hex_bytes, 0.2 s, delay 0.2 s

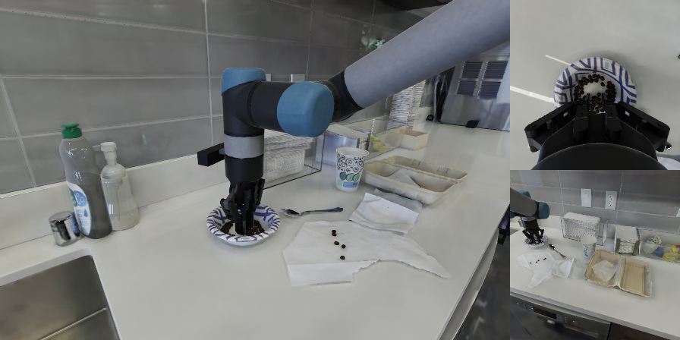R -18 298 458, 1 100 0, 50 0 87, 25. Camera 322, 0 36 93, 100 -1 0

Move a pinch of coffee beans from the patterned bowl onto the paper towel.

8098027E37FE80D7FEE74
